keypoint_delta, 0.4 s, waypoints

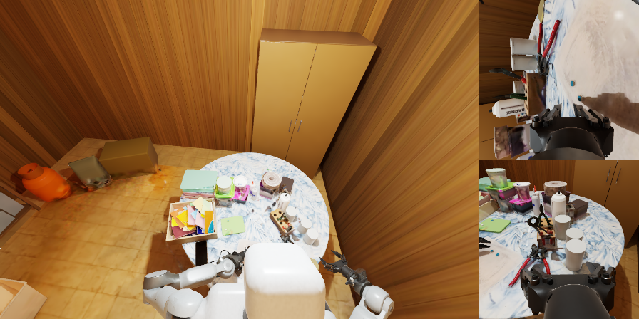R 511 1135 342, -28 59 76, 93 -3 37, 89. L 119 1292 429, 66 51 55, -42 86 -29, 28. Camera 1334, 1 72 69, 100 -1 0

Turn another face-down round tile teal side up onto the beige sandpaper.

L494499502522490486466501533
